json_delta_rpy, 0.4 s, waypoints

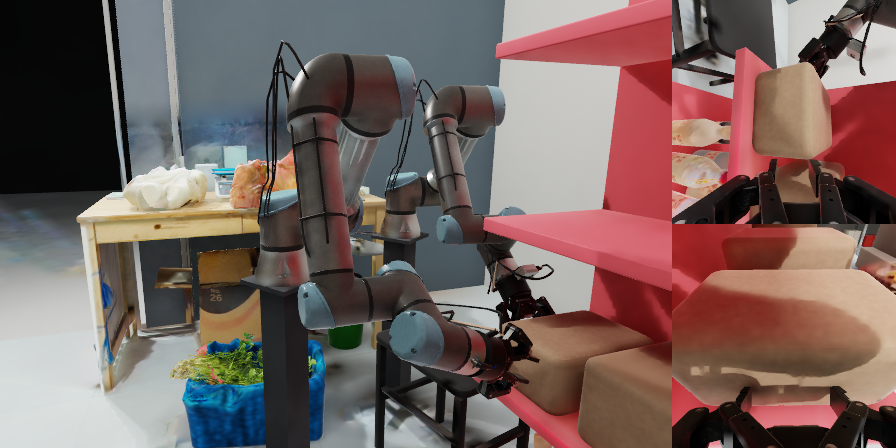R -583 25 59, -60 41 -69, 57 82 0, 87. L -619 311 127, -36 -83 -43, -24 -36 90, 39. Camera -785 1114 557, 59 -78 -21, -79 -61 0

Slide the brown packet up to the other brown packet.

{"right": {"position": {"x": -18.2, "y": 14.1, "z": 5.1}, "rotation": {"roll": 2.5, "pitch": 3.5, "yaw": 0.1}}, "left": {"position": {"x": 17.6, "y": 23.9, "z": 7.7}, "rotation": {"roll": -3.9, "pitch": 4.4, "yaw": -3.6}, "grip": 0.98}}
